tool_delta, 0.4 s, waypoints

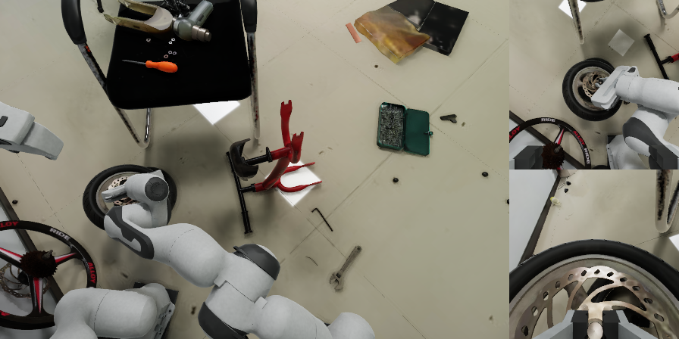R -465 948 325, -64 71 28, 72 43 54, 10. L -502 550 271, 0 100 0, 98 0 -19, 78. Camera 1166, 0 92 38, 100 0 0

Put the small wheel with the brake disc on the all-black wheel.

R500498510499505499490 L500500500500500500500
